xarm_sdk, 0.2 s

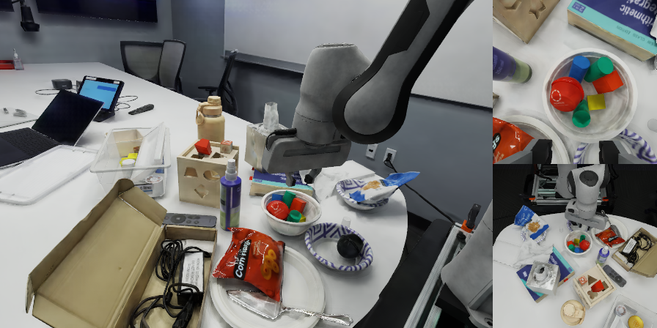R 365 95 162, 8 1 -100, -37 -93 -4, 36. Camera 81 568 459, 62 -64 -44, -70 -71 6
arm.set_servo_cartesian([364.9, 95.0, 162.1, -177.9, -4.0, -21.9])
arm.set_gripper_position(390)

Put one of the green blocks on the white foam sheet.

arm.set_servo_cartesian([365.7, 92.6, 132.0, -178.4, -4.4, -22.2])
arm.set_gripper_position(407)
